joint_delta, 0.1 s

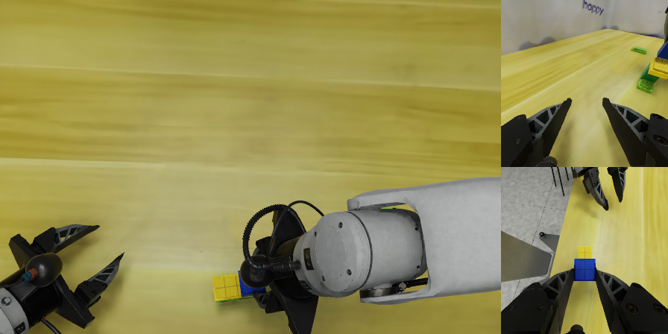R joints 7 -44 -40 -137 61 37 5, 185 -1 105, -7 45 -89, 99 14 0, 32. L joints 141 -73 -114 -121 -2 7 -54, 242 203 51, 58 -58 -57, -71 -70 0, 57. Camera 115 3 1078, 22 0 -98, 0 -100 0

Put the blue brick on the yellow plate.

R490491503507503500493487 L500500500500500500500501
